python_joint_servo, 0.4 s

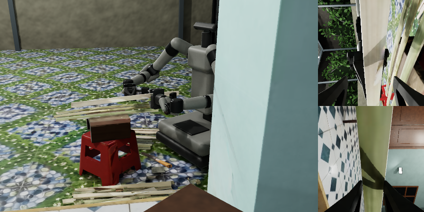R joints -24 37 -30 -100 -47 -36 -1, 518 15 489, 41 91 -1, 2 1 100, 25. L joints -26 41 -18 -89 -48 -80 -1, 438 79 497, -1 -99 -10, 3 10 -99, 56. Camera 1286 1455 1032, -52 -78 -34, -84 55 0
right.servo_j([-0.417, 0.644, -0.531, -1.750, -0.819, -0.622, -0.012])
right.gripper.move(0.025)
left.servo_j([-0.458, 0.709, -0.309, -1.558, -0.832, -1.394, -0.016])
left.gripper.move(0.056)

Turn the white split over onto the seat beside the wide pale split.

right.gripper.move(0.000)
left.servo_j([-0.459, 0.714, -0.312, -1.554, -0.838, -1.399, -0.012])
